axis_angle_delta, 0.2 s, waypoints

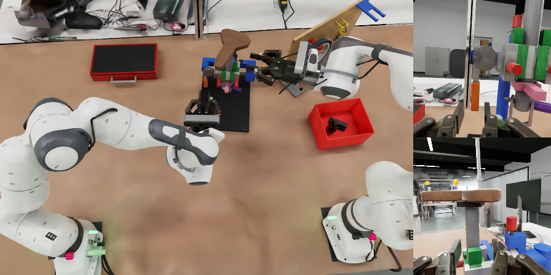R 500 -163 400, 36 93 3, 93 -36 0, 46. L 472 1 251, 99 -13 1, -13 -99 7, 31. Camera -164 24 1267, 41 -2 -91, -6 -100 -1

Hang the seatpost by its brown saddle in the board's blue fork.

right position: -0.2 0.8 0.0; rotation: -0.73 0.22 -0.65 0.8; gripper: 4.6
left position: 0.0 0.0 0.0; rotation: -0.82 -0.56 0.10 0.1; gripper: 3.1
